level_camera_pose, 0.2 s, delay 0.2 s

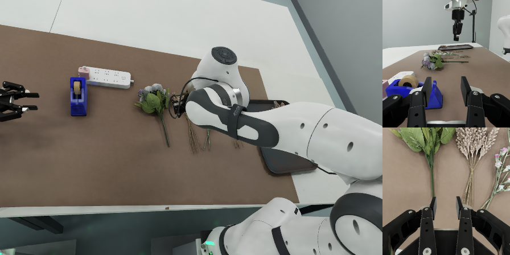R 170 702 496, -6 99 12, 95 2 33, 37. L -337 726 465, 98 0 19, 19 8 -98, 46. Camera 851, 23 82 52, 96 -27 0
R543675374494599512595502533037 L416681366598500519519508402046

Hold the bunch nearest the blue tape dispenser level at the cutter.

R528693378496599512595500531037
